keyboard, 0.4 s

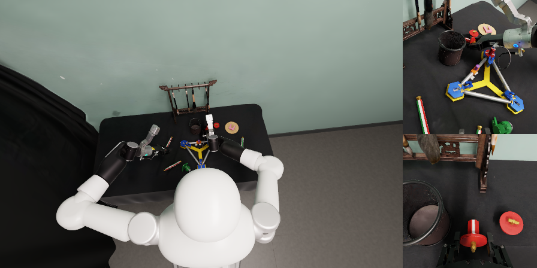R 22 1212 624, -10 69 72, 99 2 13, 41. L -233 1101 431, 60 73 33, 69 -26 -68, 33. Camera 1267, -2 90 44, 100 2 0

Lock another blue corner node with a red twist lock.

R> a8 r25 s48 i10 q11 j5 x41 L> d34 r10 s2 k9 e2 l5 x1
